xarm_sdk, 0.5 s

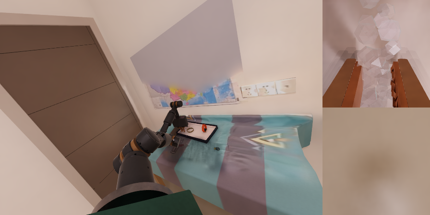R 515 -419 -253, 54 1 -84, -2 -100 -2, 72. L 402 908 23, 1 0 -100, 69 -72 1, 12. Base. Head 77 37. Camera 200 39 609, 11 94 -31, 90 -23 -38
right.set_servo_cartesian([515.3, -418.7, -253.1, -178.6, -32.5, -2.1])
right.set_gripper_position(850)
left.set_servo_cartesian([402.1, 908.2, 23.0, 179.7, -0.6, 43.9])
left.set_gripper_position(145)
base.move(0.0, 0.0, 0.0)
head.move(77.0, 36.9)

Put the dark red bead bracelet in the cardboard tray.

right.set_servo_cartesian([515.3, -418.8, -253.1, -178.5, -32.6, -2.1])
left.set_servo_cartesian([401.9, 908.2, 22.6, 179.7, -0.5, 43.9])
left.set_gripper_position(416)
